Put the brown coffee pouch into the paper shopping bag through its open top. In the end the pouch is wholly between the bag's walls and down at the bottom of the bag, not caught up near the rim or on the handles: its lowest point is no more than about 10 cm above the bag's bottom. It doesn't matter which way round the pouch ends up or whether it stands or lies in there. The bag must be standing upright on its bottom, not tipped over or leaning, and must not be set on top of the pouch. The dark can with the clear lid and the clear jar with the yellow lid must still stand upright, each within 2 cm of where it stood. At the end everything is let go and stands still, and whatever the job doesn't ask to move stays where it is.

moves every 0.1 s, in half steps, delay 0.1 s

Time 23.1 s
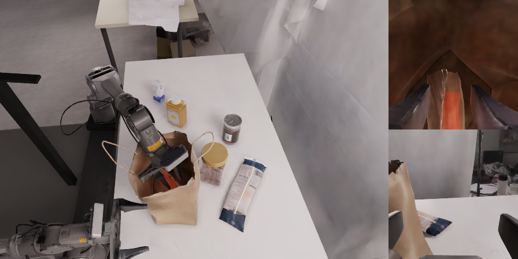C550 R467670308599508513512512401100 L481680345536585462425503434039

L498462502491494505500
L498440500484492504500
L488416502482506501500
L479404505484520498500
L472394514486528490500
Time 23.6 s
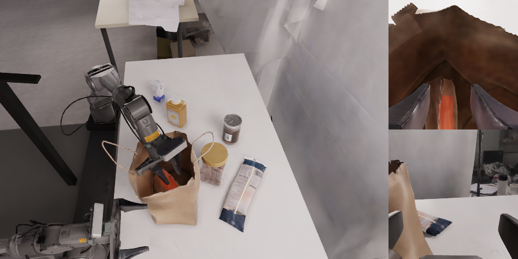C550 R467670308599508513512512401100 L481669344537581455424498435039

L468386519488528486500
L467382523485524482500
L465380523485522480500
L469402521487518482500
L470422518492516485500
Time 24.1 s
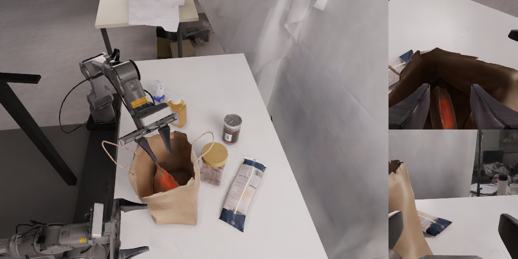C550 R467670308599508513512512401100 L475643348538570439414503449039

L481462511497510492500
L491490505
L496506503
L498510500
L498510500
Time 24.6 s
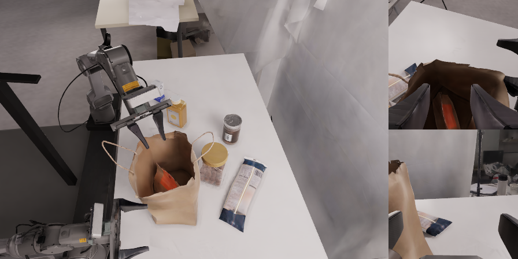C550 R467670308599508513512512401100 L472635349540565435412507453039

L498510500
L498510500
L500508500
L502506500
L502506500
L502506500
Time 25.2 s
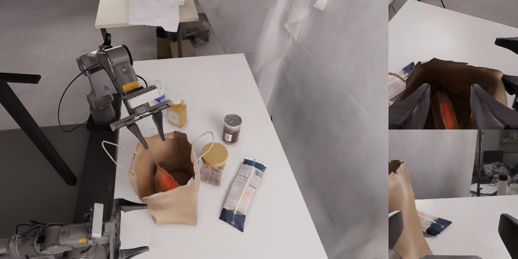C550 R467670308599508513512512401100 L472635349538566435411506454039

L502504498
L502504498
L502504498
hold
hold
hold
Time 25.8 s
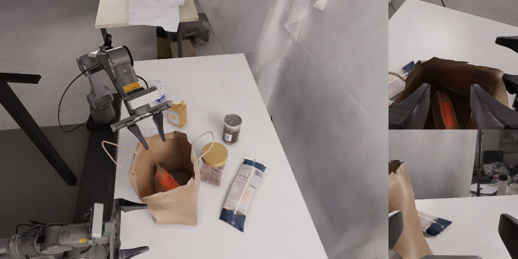C550 R467670308599508513512512401100 L472636349538566435411506454039

hold
hold
hold
hold
hold
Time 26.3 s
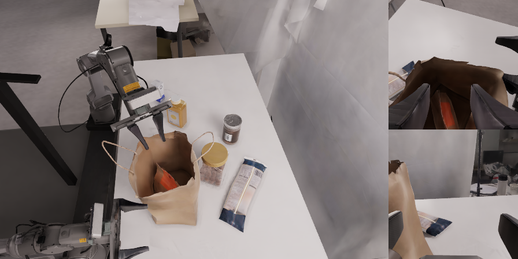C550 R467670308599508513512512401100 L472636349538566435411506454039

hold
hold
hold
hold
hold
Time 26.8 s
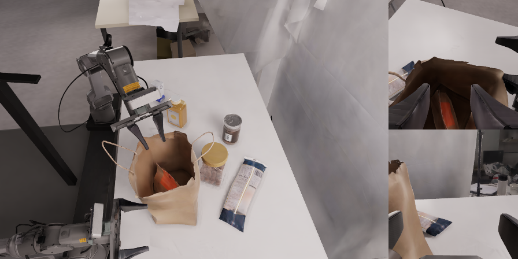C550 R467670308599508513512512401100 L472636349538566435411506454039

done
